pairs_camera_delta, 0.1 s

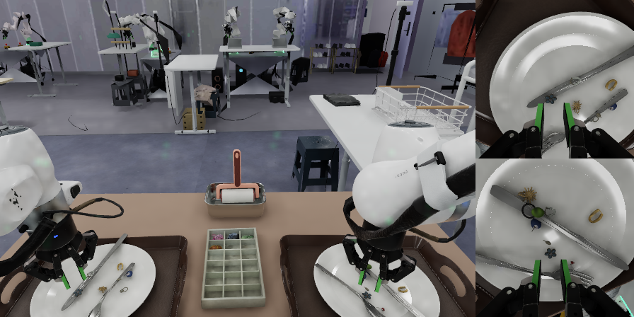R 279 258 643, 0 90 44, 82 25 -52, 29. L -349 253 651, 3 87 50, 77 -34 55, 29. Camera 572, -1 -90 -44

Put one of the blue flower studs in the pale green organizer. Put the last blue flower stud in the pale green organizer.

R: position x=+0 y=+12 z=+6 grip=+1 | L: position x=-1 y=+12 z=+6 rotation rx=-0.1 ry=-0.1 rz=-0.1 grip=-1
